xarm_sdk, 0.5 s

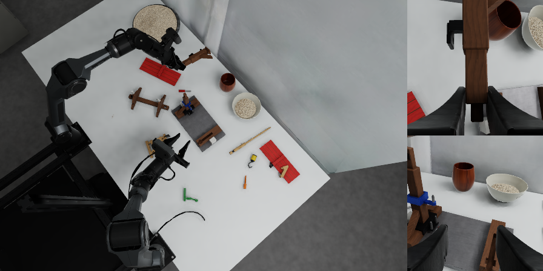R 349 -41 154, 94 22 -27, 24 -97 4, 44. L 537 206 173, 45 -43 -78, -12 -90 42, 18. Camera 259 -277 1132, 16 20 -97, 77 -64 0
right.set_servo_cartesian([349.0, -41.1, 154.0, 171.6, -74.0, 22.0])
right.set_gripper_position(371)
left.set_servo_cartesian([536.8, 205.9, 173.2, 151.9, -27.1, 6.0])
left.set_gripper_position(151)

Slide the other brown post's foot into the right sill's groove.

right.set_servo_cartesian([348.9, -41.0, 154.1, 171.6, -74.0, 22.0])
left.set_servo_cartesian([512.9, 154.7, 239.7, 135.8, -15.2, 28.3])
left.set_gripper_position(0)
